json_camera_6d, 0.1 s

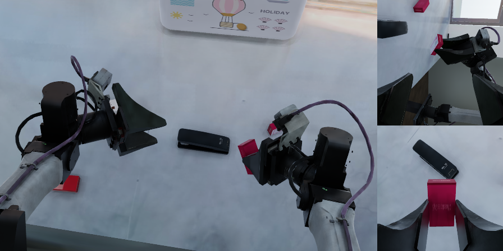R 138 64 984, -62 -40 67, 78 -36 51, 35. L -69 9 938, 90 -22 37, 26 -41 -88, 87. Camera 1033, 0 -41 -91
{"right": {"position": [0.138, 0.064, 0.984], "rotation": [-0.035, -0.842, -0.538, 0.782, -0.359, 0.510], "gripper": 0.035}, "left": {"position": [-0.069, 0.009, 0.938], "rotation": [-0.342, -0.887, 0.310, 0.261, -0.407, -0.876], "gripper": 0.087}}

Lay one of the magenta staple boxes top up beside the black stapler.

{"right": {"position": [0.102, 0.028, 0.946], "rotation": [0.163, -0.732, -0.661, 0.743, -0.350, 0.571], "gripper": 0.000}, "left": {"position": [-0.061, 0.006, 0.943], "rotation": [-0.351, -0.750, 0.561, 0.160, -0.638, -0.753], "gripper": 0.087}}
